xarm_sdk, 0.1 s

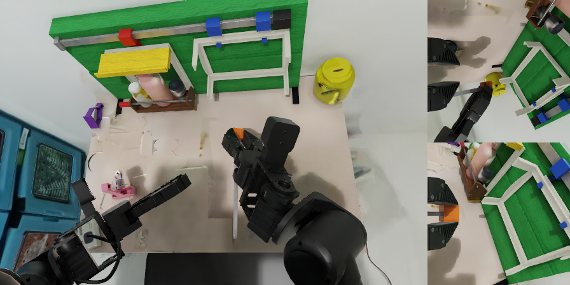R 380 -119 193, 70 35 -62, -1 -87 -49, 26. L 272 3 210, 60 -67 -44, -10 -61 79, 26. Camera 150 -205 829, 32 21 -93, 3 -98 -21
right.set_servo_cartesian([380.5, -119.0, 193.0, -141.4, -37.6, -26.4])
right.set_gripper_position(203)
left.set_servo_cartesian([272.1, 2.9, 210.4, 119.0, -25.5, 28.1])
left.set_gripper_position(204)

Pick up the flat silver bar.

right.set_servo_cartesian([381.9, -115.7, 197.6, -140.8, -37.6, -26.5])
right.set_gripper_position(0)
left.set_servo_cartesian([256.3, -45.3, 218.9, 117.0, -17.8, 26.9])
left.set_gripper_position(220)
